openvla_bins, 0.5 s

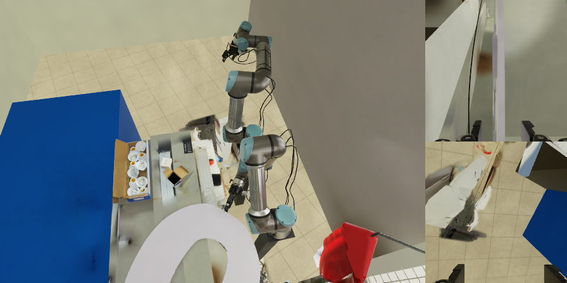R 113 -607 1863, -34 45 82, -79 34 -52, 87. L 83 428 1557, -44 75 -50, 0 -56 -83, 48. Camera 1543, 0 -56 -83

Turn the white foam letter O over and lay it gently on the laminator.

128 128 128 128 128 128 254 116 138 121 128 105 93 139
